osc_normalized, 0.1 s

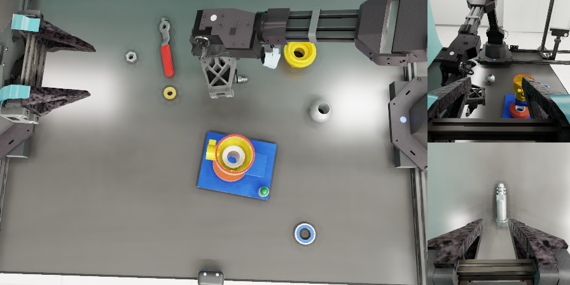R 101 -24 29, 0 -21 -98, -100 -4 1, 32. L -5 186 304, -2 -100 1, -100 2 3, 62. Camera -194 5 811, 18 -1 -98, 3 -100 1

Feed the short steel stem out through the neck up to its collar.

[0.000, 0.001, -0.017, 0.000, 0.000, 0.000, -0.02, 0.000, 0.000, 0.000, 0.000, 0.000, 0.000, -1.00]
